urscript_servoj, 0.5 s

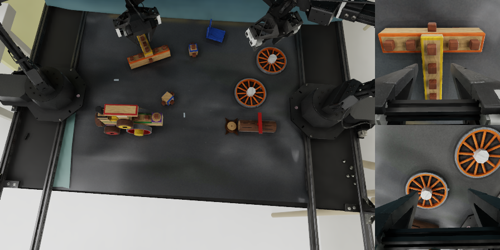R joints -33 -15 31 -2 71 33, 157 -233 168, 6 3 -100, 42 -91 0, 64. L joints 42 10 22 -15 63 115, 204 173 80, -22 -11 -97, -42 91 0, 42. Camera -307 -14 811, 27 1 -96, 7 -100 1
servoj([-0.5768, -0.2612, 0.5335, -0.0346, 1.2401, 0.5746]) # right
rq_move(5) # right
servoj([0.7335, 0.1723, 0.3770, -0.2596, 1.1000, 2.0033]) # left
rq_move(90) # left

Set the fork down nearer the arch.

servoj([-0.7820, -0.1870, 0.7226, -0.5093, 0.5563, 0.6231]) # right
rq_move(0) # right
rq_move(89) # left
